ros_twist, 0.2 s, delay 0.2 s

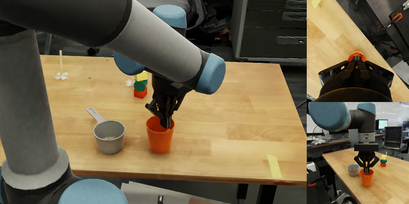R 408 -82 107, 0 0 -100, -77 64 1, 1. Camera -432 -143 757, 81 9 -58, 11 -99 0

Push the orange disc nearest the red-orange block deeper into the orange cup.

twist: {linear: {x: -0.001, y: 0.000, z: -0.009}, angular: {x: 0.00, y: 0.00, z: 0.00}}
gripper: {position: 0.000}
